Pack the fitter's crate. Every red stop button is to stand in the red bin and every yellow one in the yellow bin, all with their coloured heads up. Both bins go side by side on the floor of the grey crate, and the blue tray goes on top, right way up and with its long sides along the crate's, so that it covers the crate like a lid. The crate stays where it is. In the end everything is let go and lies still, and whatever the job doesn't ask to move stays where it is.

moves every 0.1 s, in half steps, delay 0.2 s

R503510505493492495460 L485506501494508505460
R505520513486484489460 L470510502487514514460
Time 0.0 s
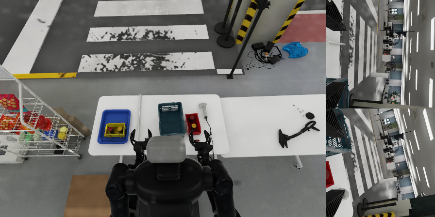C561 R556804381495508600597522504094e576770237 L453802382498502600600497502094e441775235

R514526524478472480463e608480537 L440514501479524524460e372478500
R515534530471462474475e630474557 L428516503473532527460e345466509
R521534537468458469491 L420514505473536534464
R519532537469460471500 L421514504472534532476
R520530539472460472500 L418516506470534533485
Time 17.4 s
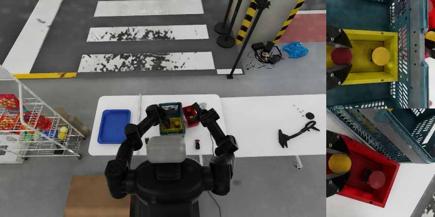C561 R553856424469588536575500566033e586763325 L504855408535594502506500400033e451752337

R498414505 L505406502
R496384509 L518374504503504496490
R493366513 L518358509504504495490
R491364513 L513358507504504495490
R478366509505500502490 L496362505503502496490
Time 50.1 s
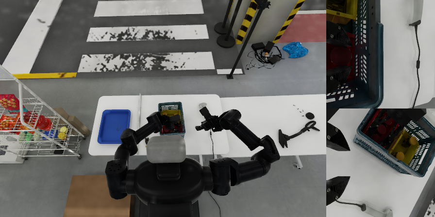C561 R560811386475590535581500558051e624735306 L526854396557582503506500400042e444760331

L496504497
L496504497
L497502499
hold
hold
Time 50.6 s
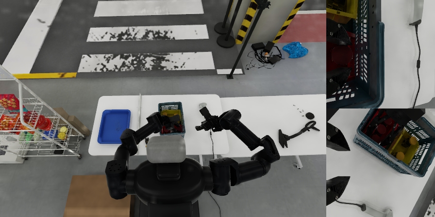C561 R560811386475590535581500558051e624735306 L526855396557582503506500400046e443760331

hold
L492476502
L484450504
L475408508
L471380508
L451378500504502498506
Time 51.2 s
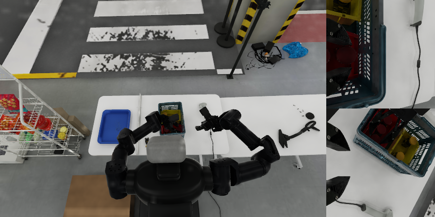C561 R560811386475590535581500558051e624735306 L523849395556583503506499400046e437759331

L433390487504502498506
L412412473502500499505
L404422466
L399444460504514503500
L396458459508528507500
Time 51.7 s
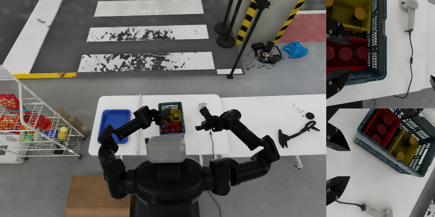C561 R560811386475590535581500558051e624735306 L505825392556583504507500400051e414750329

L398480462514546515500
L400496466517558520500
L405520468516564523500
L402538471517564525500
L413562475516562523500
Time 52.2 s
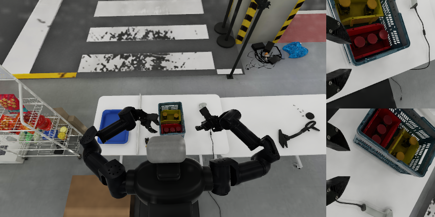C561 R560811386475590535581500558051e624735306 L480818382546589494469509405051e395741322

L424576478516562523500e507512501
L442590483514562524500e524522512
L462598483514562522500
L476604488514564522500
L481606489514564524500
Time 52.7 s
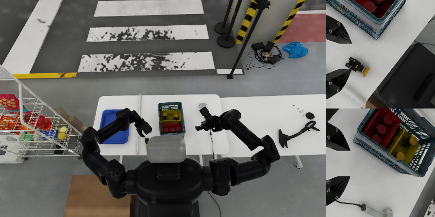C561 R560811386475590535581500558051e624735306 L460836377520598490421510440051e396740323

L493580495511548517500
L497558495506534512500
L496528500504516507500
L502508499
hold
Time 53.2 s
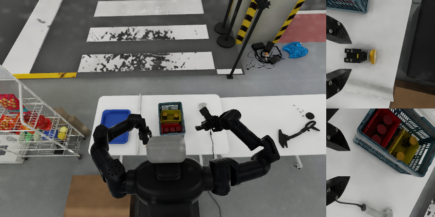C561 R560811386475590535581500558051e624735306 L457856375501600496402500480051e406745329

hold
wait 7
L502522499
L503544501500502500500
L498552496
L495548496
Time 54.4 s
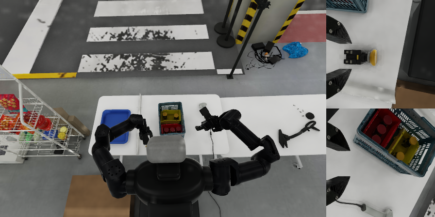C561 R560811386475590535581500558051e624735306 L458859376501600497402501481051e409746330

L495540496
L497534495
L495526496
L495520496
L498514496
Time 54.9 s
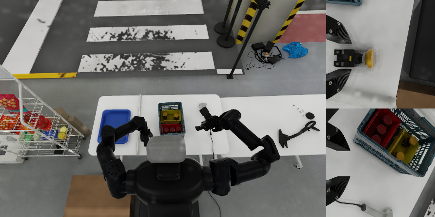C561 R560811386475590535581500558051e624735306 L458868376501600496402500481051e414750331

L498512496
L498508496500502500460
L498506496500502500460
L498504496500500500464
L498504496500500500479
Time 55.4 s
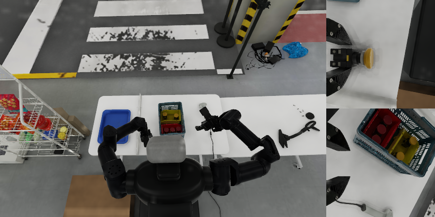C561 R560811386475591535581500558051e624735306 L458871376501600496402501482038e416751331

L498502496500500500478
L498502496500500500478
hold
hold
hold
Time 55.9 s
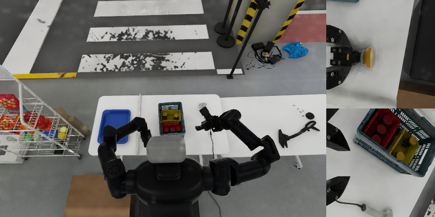C561 R560811386475591535581500558051e624735307 L458871375501600497402501482031e416751331

R480488513500504509500 L499480498495492496490
R459476525500510518500 L500460500490482489490
R431454551501518529500 L501422506484466481490
R412442565500524536500 L504392512478456475490
R402436572502526539500 L506380521478452471490
R404438571503526541500 L514382524478452471490
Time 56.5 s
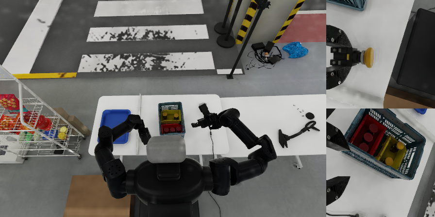C561 R549806392465586536585513551051e621739310 L458861373512598487407507464031e410748329

R403444570501526542500 L530388532477452473490
R402448568500524540500 L541392540477452473490
R422470553500518531500 L557402550478454471490
R444486540500514522500 L559414555477452472490e504506498
R477496521499508512500 L571428560477452472490e515514503
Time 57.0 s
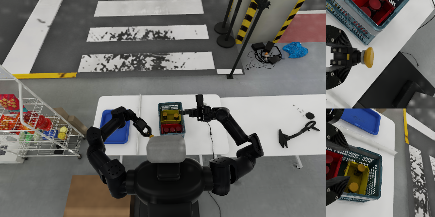C561 R524792409446570546584543533051e611749316 L465833379544587478434515426031e401744326

R495500507 L582436564477452472490
R505498504 L588446567477452472490
L587454570477452472490
L588464567475452472490
L589470569474452471490
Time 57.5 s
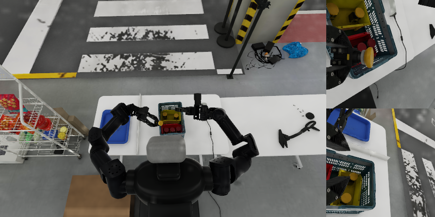C561 R519791412443566549582550529051e607752318 L484817394572568486476506403031e405746327

L592480570476454470490
L591488573475452472490
L571494556480462479490
L551496539486474482490e545526500
L524500521493488490490e526518498
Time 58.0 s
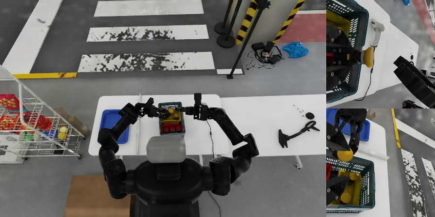C561 R520791413443566549582549529051e607752318 L506812411588547508517485403031e416752330

L509498509498496496490
L501494506
L502494504
L501496502
L499496503
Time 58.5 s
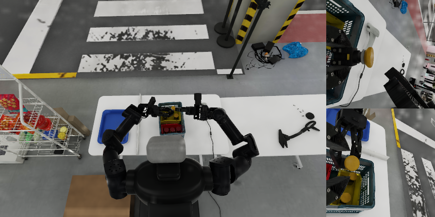C561 R520791413443566549582549529051e607752318 L511813415589543513524480405031e421755330

L499496503
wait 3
R485514510499502498500
R472528519496502497500
R464534518
R472532519
R479526515
